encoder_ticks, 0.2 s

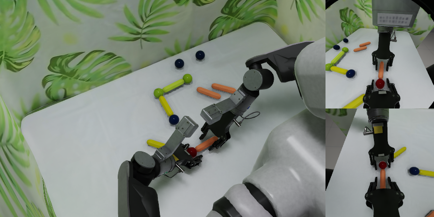R joints 57 43 -94 -105 36 31 27, 304 21 31, -2 57 -82, 100 3 0, 39. L joints 8 43 22 -106 -4 14 -54, 302 81 23, 14 -75 -65, -98 -18 0, 48. Camera -86 427 1063, 46 -29 -84, -53 -85 0
2697,2536,984,856,2457,2405,2358,39,2140,2534,2302,847,2002,2210,1430,48

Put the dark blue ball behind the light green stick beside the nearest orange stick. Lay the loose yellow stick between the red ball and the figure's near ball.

2724,2567,1003,811,2475,2435,2374,40,2149,2564,2271,806,1978,2236,1416,50
